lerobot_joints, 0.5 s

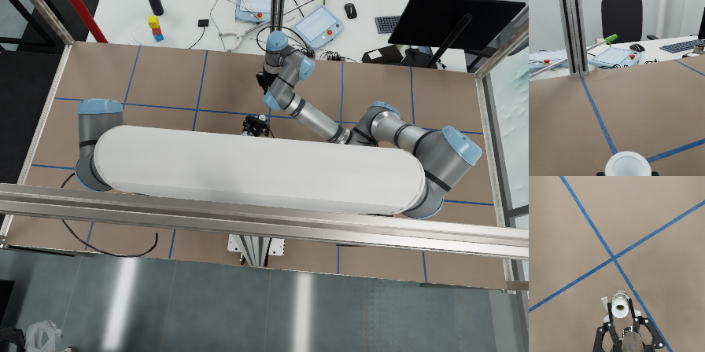R joints 45 -24 88 -118 125 86, 529 2 329, -7 6 -100, -55 -84 -2, 26. L joints -17 -126 -82 -144 -50 -47, 512 26 114, 82 -30 -48, -35 -94 -3, 41. Camera -266 -24 1541, 32 1 -95, 8 -100 2
{"right_j1.pos": 45.4, "right_j2.pos": -24.2, "right_j3.pos": 88.0, "right_j4.pos": -118.3, "right_j5.pos": 124.6, "right_j6.pos": 86.2, "right_grip.pos": 30, "left_j1.pos": -16.5, "left_j2.pos": -126.3, "left_j3.pos": -82.2, "left_j4.pos": -143.6, "left_j5.pos": -49.6, "left_j6.pos": -46.7, "left_grip.pos": 47}

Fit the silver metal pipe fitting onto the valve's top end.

{"right_j1.pos": 45.3, "right_j2.pos": -24.2, "right_j3.pos": 88.0, "right_j4.pos": -118.3, "right_j5.pos": 124.6, "right_j6.pos": 86.3, "right_grip.pos": 0, "left_j1.pos": -15.9, "left_j2.pos": -127.1, "left_j3.pos": -77.2, "left_j4.pos": -147.6, "left_j5.pos": -49.1, "left_j6.pos": -46.9, "left_grip.pos": 1}
